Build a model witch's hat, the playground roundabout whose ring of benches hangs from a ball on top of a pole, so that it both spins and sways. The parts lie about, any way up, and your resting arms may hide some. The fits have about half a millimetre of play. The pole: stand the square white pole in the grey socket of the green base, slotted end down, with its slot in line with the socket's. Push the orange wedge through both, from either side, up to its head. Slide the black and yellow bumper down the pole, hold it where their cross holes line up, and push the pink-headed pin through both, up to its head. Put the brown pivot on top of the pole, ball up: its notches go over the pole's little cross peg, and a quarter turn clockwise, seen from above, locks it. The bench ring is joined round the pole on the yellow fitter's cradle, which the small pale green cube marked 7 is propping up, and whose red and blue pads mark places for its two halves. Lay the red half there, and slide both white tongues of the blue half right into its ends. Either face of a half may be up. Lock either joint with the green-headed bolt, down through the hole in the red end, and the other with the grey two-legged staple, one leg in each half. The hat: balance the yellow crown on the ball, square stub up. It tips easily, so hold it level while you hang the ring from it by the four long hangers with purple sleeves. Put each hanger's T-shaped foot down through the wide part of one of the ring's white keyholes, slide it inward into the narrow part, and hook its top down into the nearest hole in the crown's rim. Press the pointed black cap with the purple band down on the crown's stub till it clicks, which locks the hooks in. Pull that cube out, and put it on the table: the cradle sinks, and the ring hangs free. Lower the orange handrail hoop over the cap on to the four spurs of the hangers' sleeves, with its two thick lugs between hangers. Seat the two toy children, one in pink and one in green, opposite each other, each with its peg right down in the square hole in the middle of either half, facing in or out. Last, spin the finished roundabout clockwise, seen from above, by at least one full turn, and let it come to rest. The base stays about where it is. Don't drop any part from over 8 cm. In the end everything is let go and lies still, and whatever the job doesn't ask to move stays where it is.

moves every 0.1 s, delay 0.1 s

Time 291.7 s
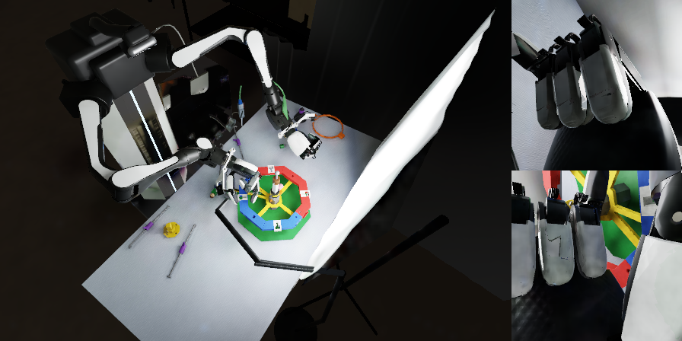C556 R489720369501587451400499496043 L564734439550586512520501402012

L466497492501513499491
L464499490500514499491
L467501491500513500491
L467502491500513501491
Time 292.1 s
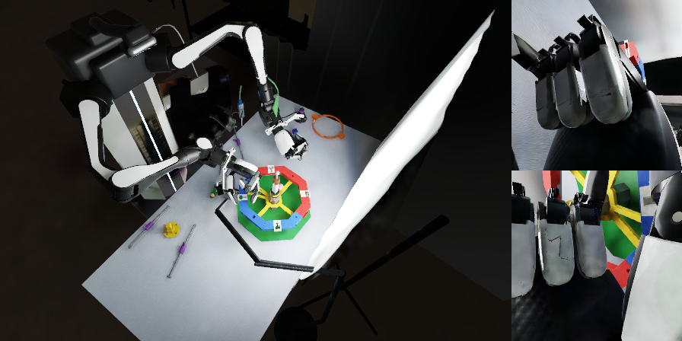C556 R489720369501587451400499496043 L551734435553585503501502400012

L466502490500514501491
L468502491500513501491
L467501492500512502491
L465500491500513502491
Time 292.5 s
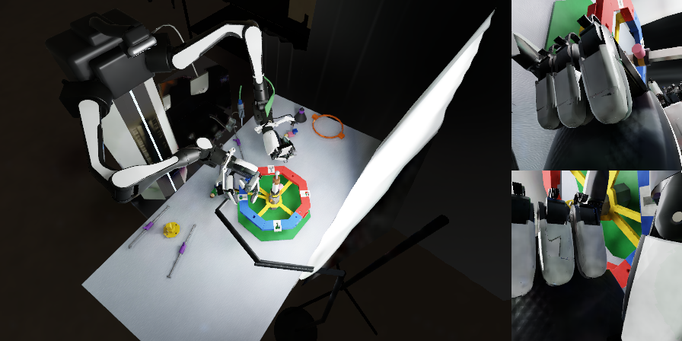C556 R489720369501587451400499496043 L538735432551586493483503402012

L467499491500513501491
L466499492500513502491
L465498492500513502491
L467497492500513501491
